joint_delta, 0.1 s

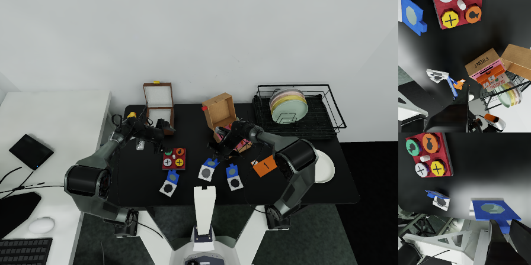R joints 29 98 -56 31 50 19, 235 -73 172, -11 40 -91, -22 -90 -37, 16. L joints -12 89 -54 -44 48 -66, 300 118 244, 20 -57 -80, 94 -12 32, 77. Camera -167 10 1078, 51 -2 -86, -5 -100 -1

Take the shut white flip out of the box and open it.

R479528526552494564484 L500500500500500500501
